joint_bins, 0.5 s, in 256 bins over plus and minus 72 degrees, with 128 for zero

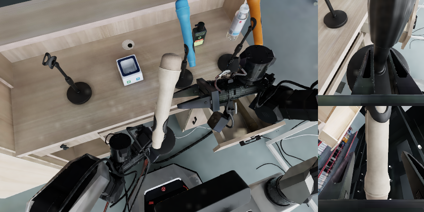R joints 21 92 -43 -46 61 -147, 297 -82 431, 14 99 -3, -71 13 70, 63. L joints -44 128 -36 -70 -23 17, 290 -36 200, 30 -87 -38, -95 -32 -2, 16. Camera 126 37 879, 36 -14 -92, -37 -93 0

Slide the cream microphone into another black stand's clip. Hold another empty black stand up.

100 121 149 141 125 159 153 154 142 102 143 119 130 0
